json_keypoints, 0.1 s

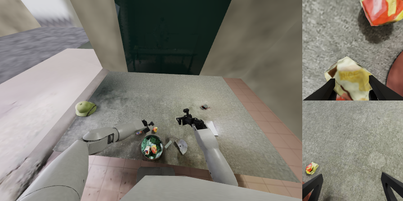R 553 -224 284, 65 31 -69, 34 -94 -10, 89. L 513 122 41, 6 -11 -99, -85 -52 0, 42. Base. Camera 158 60 1028, 63 1 -77, 1 -100 0
{"right": {"points": [474.4, -261.0, 366.4, 534.5, -173.1, 288.8, 571.4, -275.1, 278.3]}, "left": {"points": [505.5, 134.8, 160.5, 486.9, 105.6, 41.6, 539.4, 137.7, 41.4]}, "base": [0.0, 0.0, 0.000]}

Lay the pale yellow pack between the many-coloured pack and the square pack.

{"right": {"points": [465.7, -253.5, 360.7, 514.6, -162.7, 278.5, 554.1, -263.7, 263.3]}, "left": {"points": [506.2, 132.1, 150.7, 506.0, 112.8, 31.9, 522.9, 123.4, 31.8]}, "base": [-0.1, -0.1, 0.000]}
